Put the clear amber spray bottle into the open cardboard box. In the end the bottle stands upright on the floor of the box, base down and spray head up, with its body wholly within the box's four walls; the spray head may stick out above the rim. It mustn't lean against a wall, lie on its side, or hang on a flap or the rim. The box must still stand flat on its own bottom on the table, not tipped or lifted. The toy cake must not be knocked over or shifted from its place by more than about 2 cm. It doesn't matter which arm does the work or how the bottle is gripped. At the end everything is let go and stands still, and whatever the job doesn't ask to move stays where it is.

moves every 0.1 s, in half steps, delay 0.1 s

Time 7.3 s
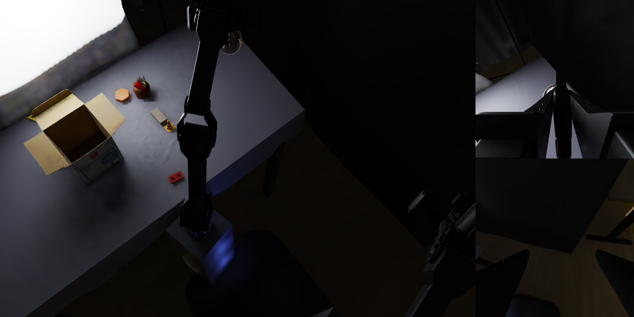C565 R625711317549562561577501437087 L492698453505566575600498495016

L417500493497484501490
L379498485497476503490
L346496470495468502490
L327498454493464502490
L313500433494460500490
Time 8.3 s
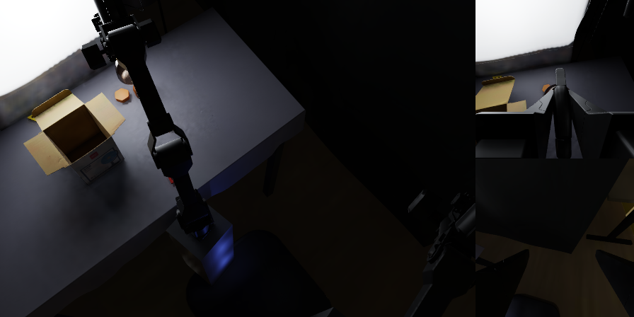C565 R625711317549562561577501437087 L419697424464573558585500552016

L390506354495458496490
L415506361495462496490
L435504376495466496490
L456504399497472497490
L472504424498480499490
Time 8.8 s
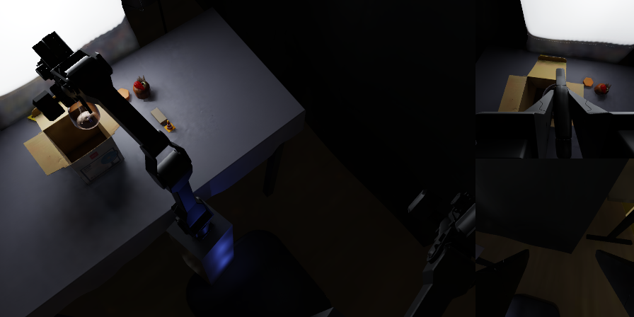C565 R625711317549562561577501437087 L395698390449576540563501578016

L485502456498488499490
L496502483
L500500496
hold
hold
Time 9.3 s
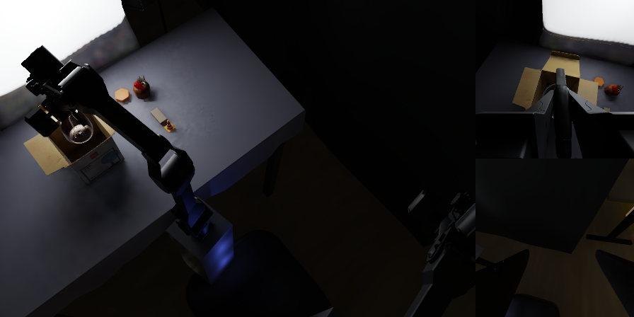C565 R625711317549562561577501437087 L392699382447577536557501582016

hold
L496506500
L486522508
L476542512
L467564517501498498490
L465582518
L466596515501496498490
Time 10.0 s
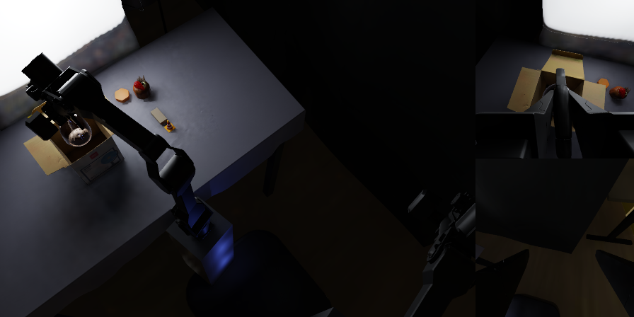C565 R625711317549562561577501437087 L387709384447577535556501583016

L472604511
L480604507499496497490
L486596503
L494586500501496498490
L497566497
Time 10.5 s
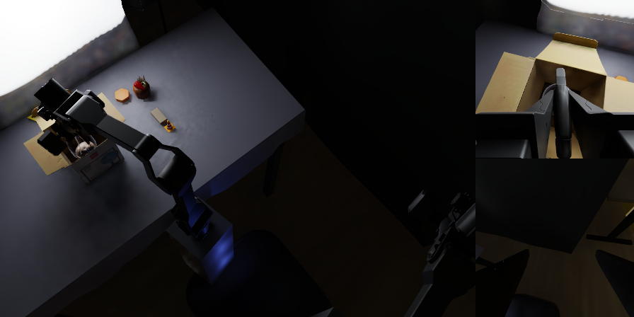C565 R625711317549562561577501437087 L382734386448578534554500584016

L500540496
L499514497
hold
hold
hold
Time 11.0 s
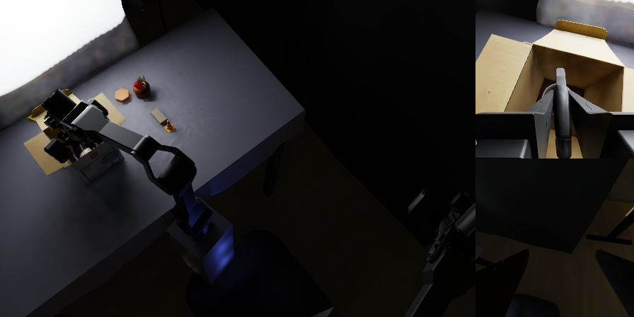C565 R625711317549562561577501437087 L382741385448578533553499585016

hold
L500502500
L500506500
L500510500
L500510500
L500508500
L500512500
L500510500
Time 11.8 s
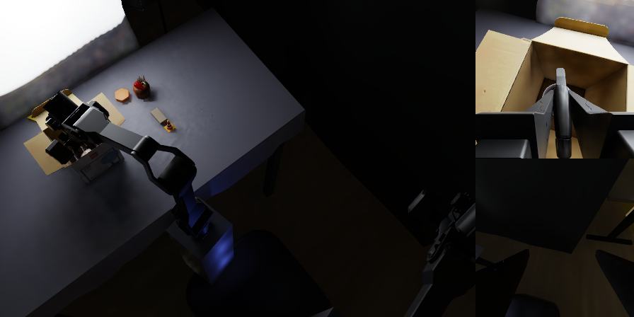C565 R625711317549562561577501437087 L382743385448578534553499585016

L500510500
L500500500
L500500500
hold
hold
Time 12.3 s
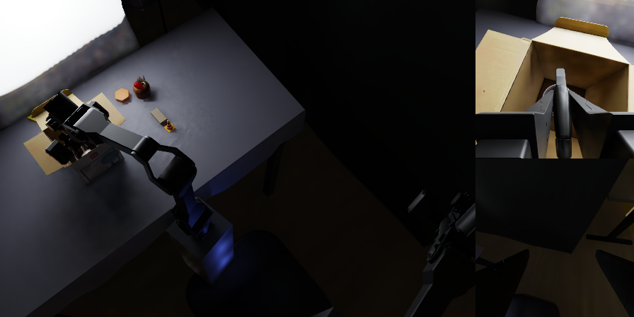C565 R625711317549562561577501437087 L382743385447578534553499585016

hold
L500502500502500501527
L500502500502500501527
L500504500500500500525
hold
hold
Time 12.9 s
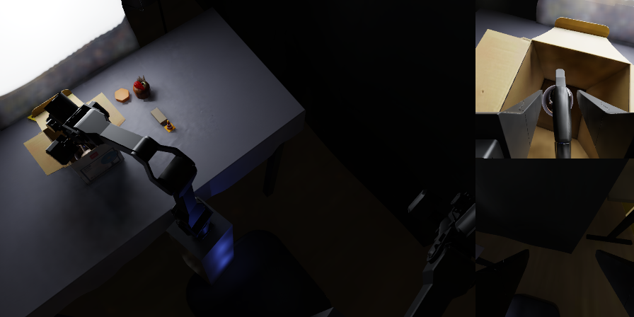C565 R625711317549562561577501437087 L382743385447578534553499585043

hold
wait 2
L520464488
L539428477
L548408471
L548410471
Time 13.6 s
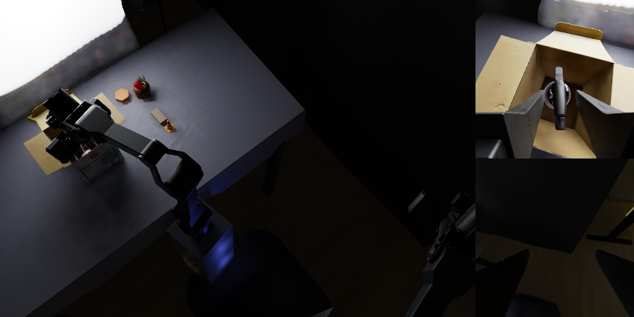C565 R625711318549562561577501437087 L387734383447578534553499585041

L529448481
L511482494
hold
hold
hold
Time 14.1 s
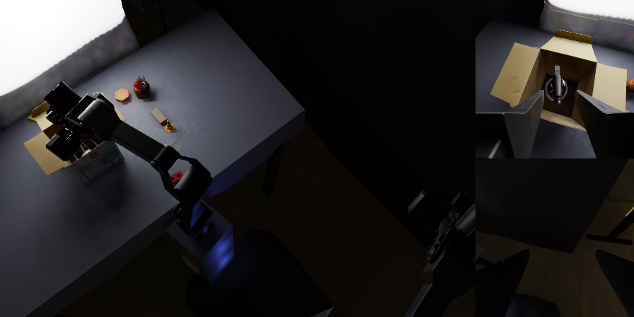C565 R625711318549562561577501437087 L391725380447578534553499585041

hold
hold
hold
hold
hold
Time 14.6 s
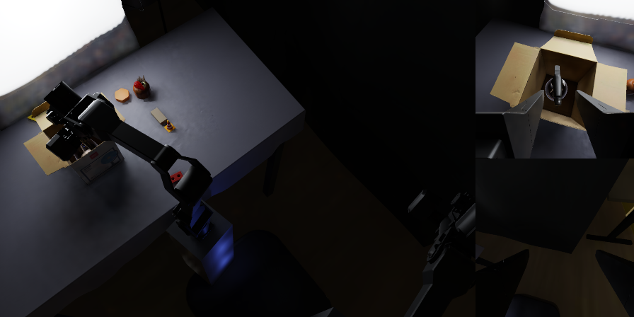C565 R625711318549562561577501437087 L391725380447578534553499585041

hold
hold
hold
hold
hold
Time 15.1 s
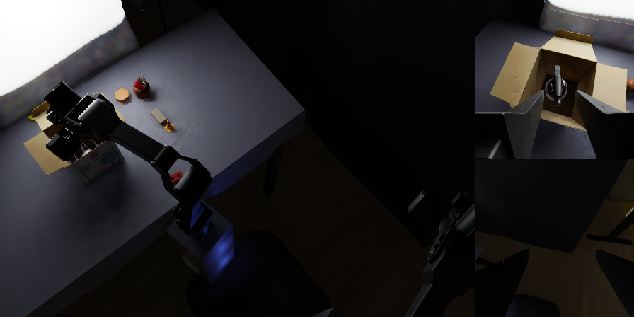C565 R625711318549562561577502437087 L391725380447578534553499585041

done
